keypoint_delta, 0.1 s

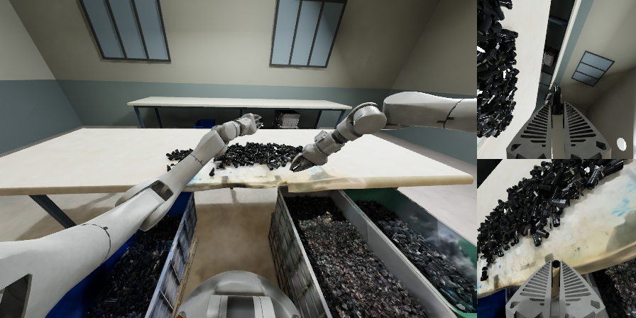R 287 384 545, -32 86 39, 87 43 -23, 14. L 128 214 777, 55 7 83, -28 -92 26, 24. Base. Camera 463, 1 52 85, 100 -3 0

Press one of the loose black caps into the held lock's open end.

R500500501513506496488493503 L499499500507522494494477507 B500500500
